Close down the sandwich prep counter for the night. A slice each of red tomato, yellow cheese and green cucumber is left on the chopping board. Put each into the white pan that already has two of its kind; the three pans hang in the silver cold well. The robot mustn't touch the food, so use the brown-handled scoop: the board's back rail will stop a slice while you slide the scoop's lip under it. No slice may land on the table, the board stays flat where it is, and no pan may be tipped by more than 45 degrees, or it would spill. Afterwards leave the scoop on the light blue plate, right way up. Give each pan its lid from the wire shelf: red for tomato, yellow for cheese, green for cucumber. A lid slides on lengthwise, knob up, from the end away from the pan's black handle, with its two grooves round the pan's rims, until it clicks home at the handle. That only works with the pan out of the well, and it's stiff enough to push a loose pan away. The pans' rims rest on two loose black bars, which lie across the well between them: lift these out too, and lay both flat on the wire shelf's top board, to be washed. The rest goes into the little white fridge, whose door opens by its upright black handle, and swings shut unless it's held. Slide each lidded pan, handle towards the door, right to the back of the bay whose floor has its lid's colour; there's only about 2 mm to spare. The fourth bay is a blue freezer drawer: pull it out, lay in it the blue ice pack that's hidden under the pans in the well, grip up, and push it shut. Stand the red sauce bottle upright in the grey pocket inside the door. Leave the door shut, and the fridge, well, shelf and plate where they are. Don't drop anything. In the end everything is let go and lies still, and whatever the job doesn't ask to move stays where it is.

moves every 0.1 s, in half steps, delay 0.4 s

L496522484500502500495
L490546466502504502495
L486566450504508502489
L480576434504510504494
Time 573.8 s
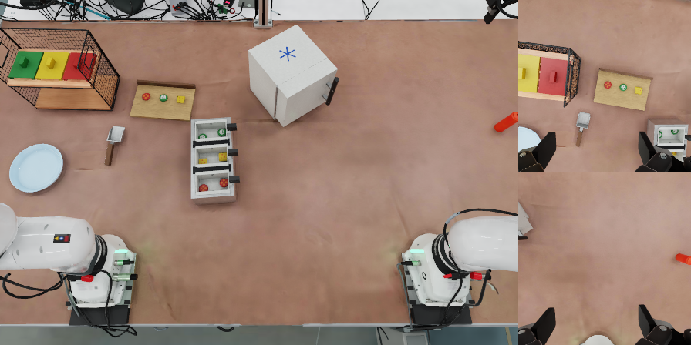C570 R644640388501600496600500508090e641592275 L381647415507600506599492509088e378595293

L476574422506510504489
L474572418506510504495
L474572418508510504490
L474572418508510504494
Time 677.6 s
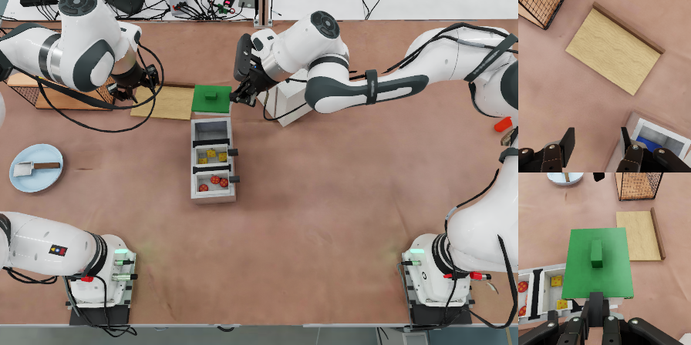C570 R486698380440580506509498600017e639640344 L416699381499599511587495549053e380592267

R582472544496538496490 L416474512496468494500
R584480546496538498490 L416474514496468496500
R584486548498540498490 L416476516496468496500
R582490550498540500490 L416478518496468496500
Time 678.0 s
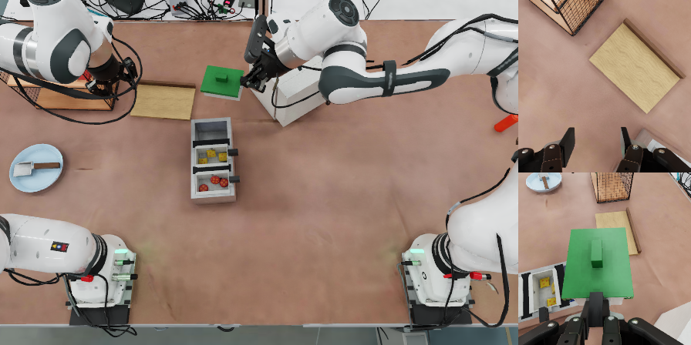C570 R495689387441580515521498598017e645633341 L401698383499600509577495563053e379592266

R580492552500540500490 L414480522496468496500
R580492554502540502490 L414484526496470498500
R578492556502540502490 L414488530494470498500
R580494560504542500490 L414490534494470498500
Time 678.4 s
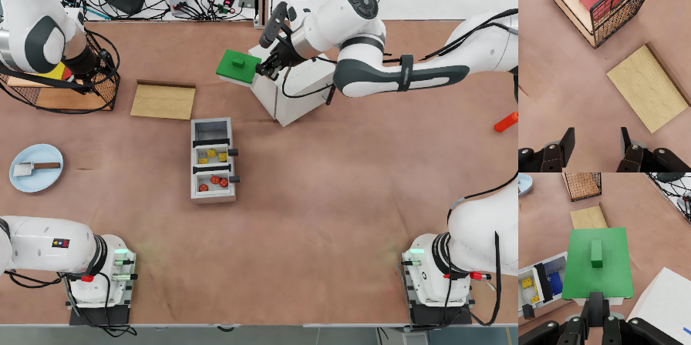C570 R506686395445580523537499593017e652628337 L387695386499600508566495575053e378592267

R580494562504542500490 L414492538494470498500
R580492564506542500490 L414494544494472500500
R580490564506542500490 L416496548494472500500
R580490564506542500490 L418500552494474500500
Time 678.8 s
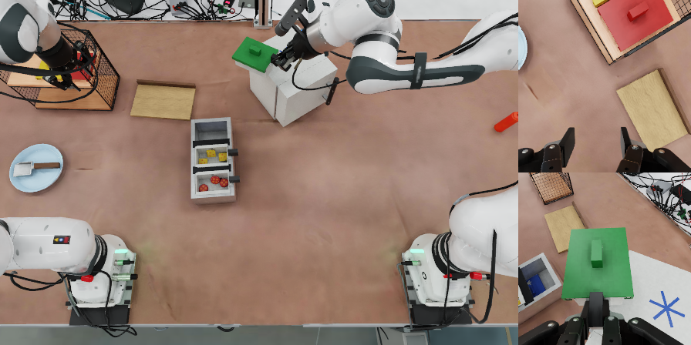C570 R517686403449580531552500586017e657624333 L373692388499600507552495585053e377592269

R580490564506540500490 L420502558494476500500
R580488566506540502490 L420504562494476500500
R578496562506540502490 L424506566494478498500
R576504560506538502490 L428510570494478498500
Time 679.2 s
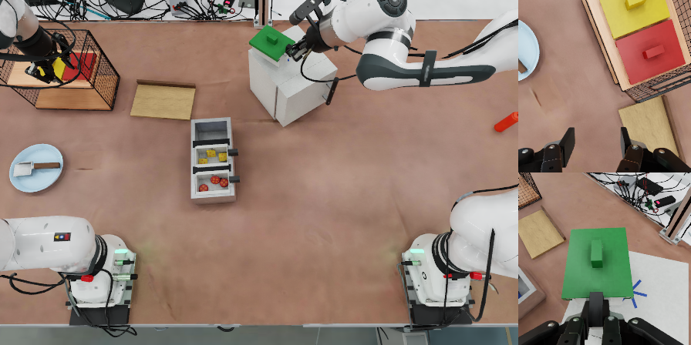C570 R528687412455580539566500575017e659620329 L360691394499600505539495592053e376592276

R554522542506530500490 L432512574494480498500
R534536526506520500490 L438514578494480496500
R516534512506514500490 L442514582496480496500
R504528508504510502490 L446514584496480494500
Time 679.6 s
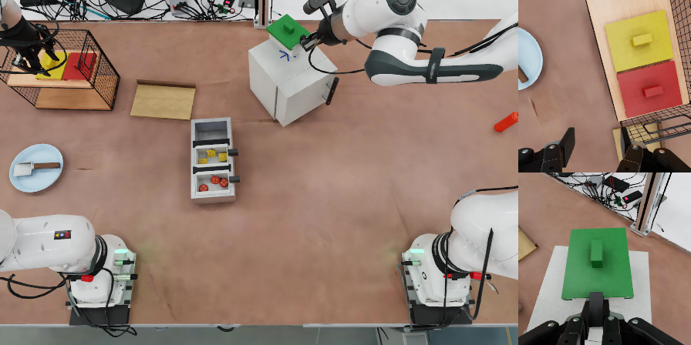C570 R539688421462580546577500563017e660618326 L347692401499600504527497596053e374594286

R498510508504508502490 L466510564498486494500
R500500508504508500490 L470510558498488494500
R502496508504508500490 L476508552498488494500
R502496508504508500490 L478504550498488494500
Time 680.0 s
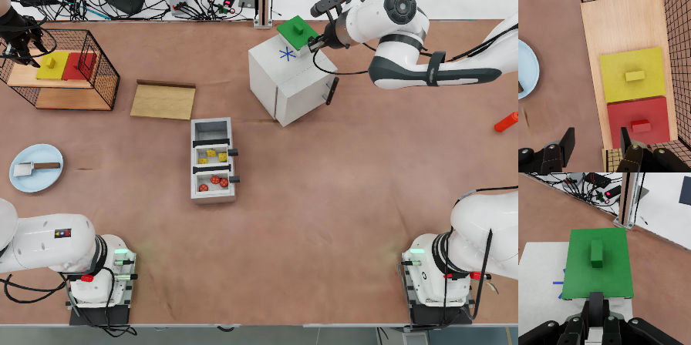C570 R545694424466580550582500558017e660617326 L336694411497600501517499599053e371597298

R502496508504508500490 L484502542498492494500
R502496508502508500490 L488506536500494494500
R504496506502508500490 L492510532500494494500
R504496506502506498490 L496512526500494492500
